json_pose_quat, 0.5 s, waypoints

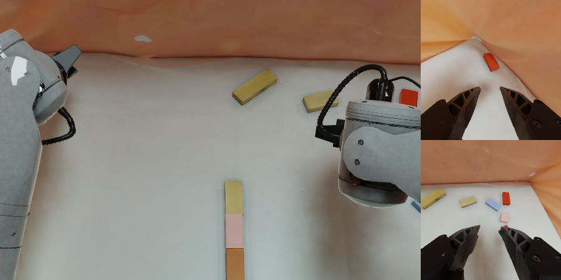R 467 -221 107, 53 -24 -82, -21 -97 14, 42. L 568 290 70, 54 18 -83, 66 -70 28, 37. Camera 94 0 793, 46 2 -89, 5 -100 0
{"right": {"position": [0.467, -0.221, 0.107], "rotation": [0.099, 0.950, -0.083, 0.285], "gripper": 0.042}, "left": {"position": [0.568, 0.290, 0.070], "rotation": [0.030, 0.873, 0.388, 0.294], "gripper": 0.037}}

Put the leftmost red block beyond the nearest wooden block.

{"right": {"position": [0.474, -0.241, 0.107], "rotation": [0.110, 0.947, -0.098, 0.287], "gripper": 0.044}, "left": {"position": [0.623, 0.308, 0.048], "rotation": [-0.047, 0.755, 0.583, 0.296]}}
